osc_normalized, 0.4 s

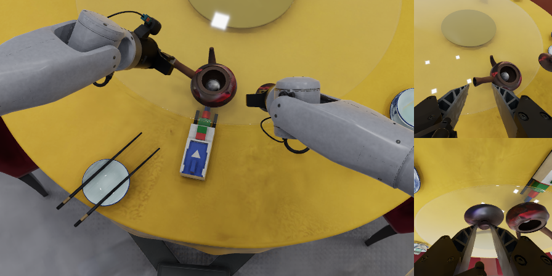R 512 -172 138, 50 5 -87, -11 99 0, 23. L 570 86 173, 44 -35 -83, -55 -83 6, 43. Camera 130 -48 940, 31 3 -95, 8 -100 0

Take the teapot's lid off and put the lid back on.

[0.000, 0.000, 0.000, 0.000, 0.000, 0.000, 0.72, -0.241, 0.573, 0.097, 0.011, -0.112, -0.132, -0.04]
